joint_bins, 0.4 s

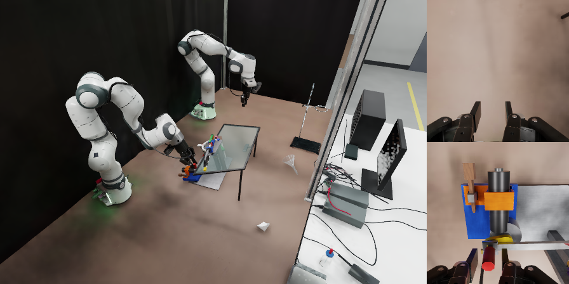R joints 38 -8 7 -157 -73 162 -77, 324 -209 150, 52 8 -85, -14 99 0, 34. L joints 28 -33 -43 -143 -23 113 -1, 380 409 284, -4 1 -100, 3 -100 -1, 36. Camera 954 -1103 1122, -39 70 -60, 88 48 0

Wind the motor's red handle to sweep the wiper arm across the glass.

154 79 125 108 203 105 69 99 128 128 128 128 128 128 128 101
